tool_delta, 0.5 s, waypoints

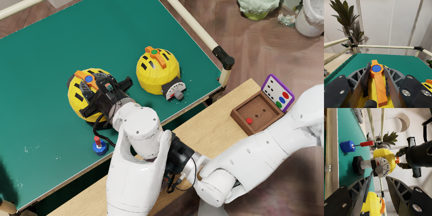R -63 847 343, -80 -2 60, 11 -99 12, 40. L -188 745 435, -60 33 73, 77 0 64, 31. Camera 964, 0 90 43, 100 0 0

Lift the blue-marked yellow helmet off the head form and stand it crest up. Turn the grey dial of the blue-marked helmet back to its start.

R460517473503496563499 L535500488500500500469
